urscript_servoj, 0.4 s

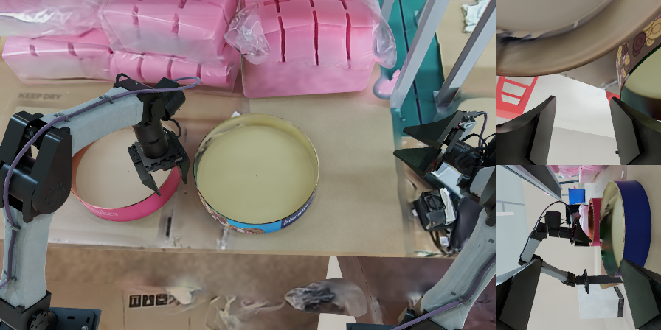R joints -29 132 61 49 -83 68, 420 -383 171, 58 82 -5, -2 -4 -100, 87. L joints -26 130 98 -64 5 -56, 324 143 111, -14 -3 -99, 51 -86 -4, 59. Camera -86 -83 987, 47 5 -88, 5 -100 -3
servoj([-0.5037, 2.3083, 1.0619, 0.8576, -1.4476, 1.1849]) # right
rq_move(0) # right
servoj([-0.4551, 2.2638, 1.7046, -1.1248, 0.0887, -0.9808]) # left
rq_move(81) # left

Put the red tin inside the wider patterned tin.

servoj([-0.3212, 2.1158, 1.5991, -1.1410, 0.0552, -0.8612]) # left
rq_move(80) # left
